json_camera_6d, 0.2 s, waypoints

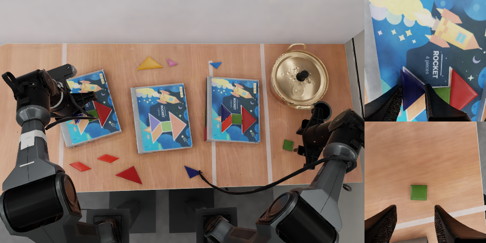R 328 57 804, -8 20 98, -23 95 -22, 44. L -296 -27 810, 3 20 98, 94 -35 4, 28. Camera 853, 7 -19 -98
{"right": {"position": [0.328, 0.057, 0.804], "rotation": [0.970, 0.243, 0.029, -0.231, 0.949, -0.217], "gripper": 0.044}, "left": {"position": [-0.296, -0.027, 0.810], "rotation": [-0.351, -0.916, 0.194, 0.936, -0.350, 0.042], "gripper": 0.028}}

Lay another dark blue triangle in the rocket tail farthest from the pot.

{"right": {"position": [0.327, 0.056, 0.804], "rotation": [0.970, 0.242, 0.030, -0.230, 0.949, -0.216], "gripper": 0.045}, "left": {"position": [-0.295, -0.026, 0.815], "rotation": [-0.349, -0.916, 0.196, 0.937, -0.348, 0.042], "gripper": 0.021}}
